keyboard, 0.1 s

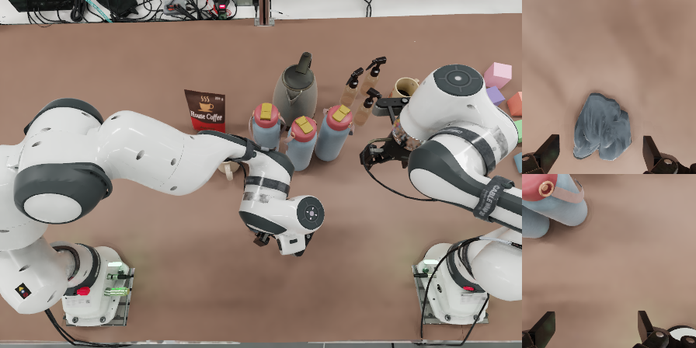R 302 774 318, 0 100 0, 100 0 4, 86. L -9 998 222, -29 95 15, -51 -2 -86, 85. Camera 1036, -2 93 36, 100 2 0

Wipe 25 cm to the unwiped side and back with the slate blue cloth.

R> x1 L> a1 f2
